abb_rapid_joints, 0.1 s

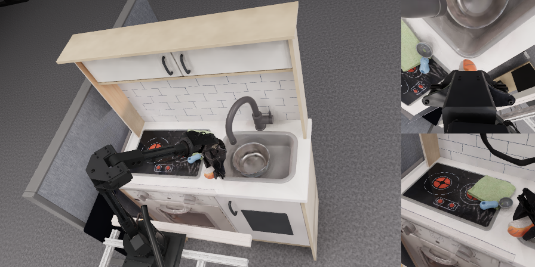R joints -39 12 25 13 62 -5, 239 -144 69, -2 27 -96, -65 -74 -19, 31. Camera -183 -507 896, 51 41 -76, 25 -91 -32
MoveAbsJ [-38.7,12.0,25.2,13.4,62.2,-5.5], vmax, fine, tool0;
g_MoveTo 31.4;

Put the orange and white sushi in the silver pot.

MoveAbsJ [-43.9,16.0,19.8,13.9,64.9,-7.2], vmax, fine, tool0;
g_MoveTo 0.0;
